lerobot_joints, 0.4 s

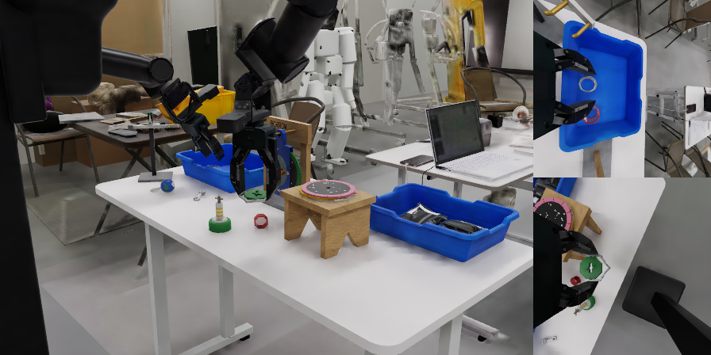R joints -81 -43 118 -101 50 -37 47, 311 -181 143, 0 -1 -100, -39 92 -1, 66. L joints -33 34 -38 -65 58 42 16, 564 321 91, 52 -1 -86, -1 -100 0, 64. Camera -436 -1059 540, 64 71 -30, 75 -67 -1
{"right_j1.pos": -81.0, "right_j2.pos": -42.6, "right_j3.pos": 118.1, "right_j4.pos": -101.0, "right_j5.pos": 50.2, "right_j6.pos": -36.6, "right_j7.pos": 46.9, "right_grip.pos": 63, "left_j1.pos": -32.9, "left_j2.pos": 34.3, "left_j3.pos": -37.6, "left_j4.pos": -64.6, "left_j5.pos": 58.4, "left_j6.pos": 41.9, "left_j7.pos": 16.1, "left_grip.pos": 61}

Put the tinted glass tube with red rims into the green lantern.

{"right_j1.pos": -81.0, "right_j2.pos": -42.6, "right_j3.pos": 118.1, "right_j4.pos": -101.0, "right_j5.pos": 50.2, "right_j6.pos": -36.6, "right_j7.pos": 46.9, "right_grip.pos": 23, "left_j1.pos": -32.6, "left_j2.pos": 34.2, "left_j3.pos": -41.2, "left_j4.pos": -68.9, "left_j5.pos": 56.5, "left_j6.pos": 43.7, "left_j7.pos": 14.2, "left_grip.pos": 62}
